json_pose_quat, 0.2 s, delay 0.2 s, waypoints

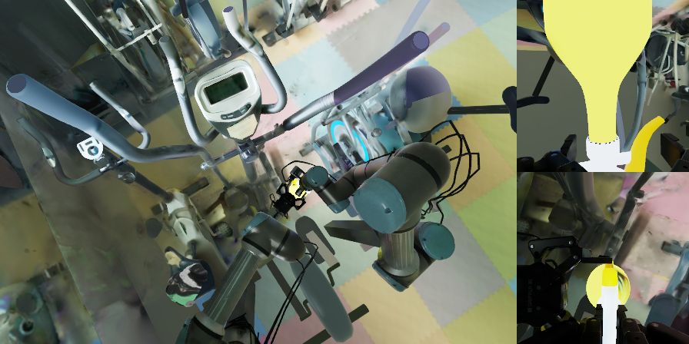R 381 -195 844, 0 0 -100, 32 -95 0, 16. L 393 -195 802, 31 -95 0, 95 31 1, 88. Camera 357 71 2074, 16 -10 -98, -52 -85 0
{"right": {"position": [0.381, -0.195, 0.844], "rotation": [0.002, -0.987, -0.162, -0.002], "gripper": 0.016}, "left": {"position": [0.393, -0.195, 0.802], "rotation": [0.574, 0.418, 0.571, -0.412], "gripper": 0.088}}

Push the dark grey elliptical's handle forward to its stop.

{"right": {"position": [0.393, -0.265, 0.832], "rotation": [0.001, -0.986, -0.164, -0.002], "gripper": 0.000}, "left": {"position": [0.386, -0.094, 0.827], "rotation": [0.572, 0.417, 0.572, -0.414]}}
